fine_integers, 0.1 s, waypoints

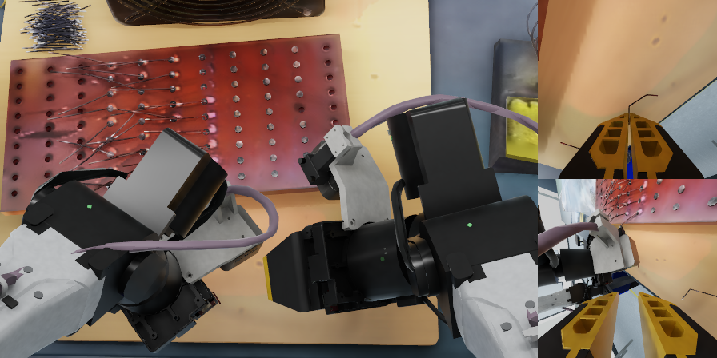R 238 -39 109, -1 76 -65, 22 -64 -74, 23. L 235 73 23, 2 -4 -100, -78 -63 1, 0. Camera 94 -89 864, 29 9 -95, 3 -100 -8
23757,-3899,10895,-22722,-2569,-1100,2280,23487,7276,2336,28083,-13381,588,0

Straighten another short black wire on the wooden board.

23882,-2861,11591,-22731,-2569,-943,2300,23618,7225,5265,26356,-12858,3016,0
